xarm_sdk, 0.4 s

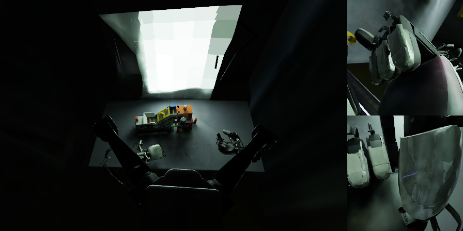R 358 -243 185, 90 40 17, 8 -53 85, 32, tips 30 100 74, 32 42 79, 27 73 8, 43 70 -3, 56 69 -17. L 213 181 41, -4 -3 -100, 50 -87 1, 12, tips 27 -88 77, 28 -49 79, 22 -72 16, 38 -71 6, 54 -70 -5. Camera -198 31 1221, 54 4 -84, 9 -100 2
right.set_servo_cartesian([358.4, -242.7, 185.3, 78.5, -30.3, 120.1])
right.set_gripper_position(287)
right.move_thumb(29.6, 100.0, 74.1)
right.move_index(32.1, 42.5, 78.6)
right.move_middle(26.7, 73.3, 8.0)
right.move_ring(42.9, 70.4, -3.3)
right.move_little(56.1, 69.2, -17.3)
left.set_servo_cartesian([213.2, 181.2, 41.3, 179.6, 2.7, 29.8])
left.set_gripper_position(111)
left.move_thumb(27.2, -88.2, 77.5)
left.move_index(28.0, -48.8, 78.9)
left.move_middle(21.6, -72.1, 16.5)
left.move_ring(37.6, -71.4, 6.1)
left.move_little(54.3, -69.7, -5.2)

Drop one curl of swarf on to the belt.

right.set_servo_cartesian([358.4, -242.7, 185.1, 78.5, -30.2, 120.1])
right.set_gripper_position(270)
right.move_thumb(29.6, 99.7, 74.0)
right.move_index(32.1, 42.7, 78.5)
right.move_ring(42.9, 70.4, -3.4)
left.set_servo_cartesian([294.0, 183.1, 108.1, 176.8, 0.7, 21.9])
left.set_gripper_position(0)
left.move_middle(21.6, -72.1, 16.4)
left.move_ring(37.5, -71.4, 6.0)
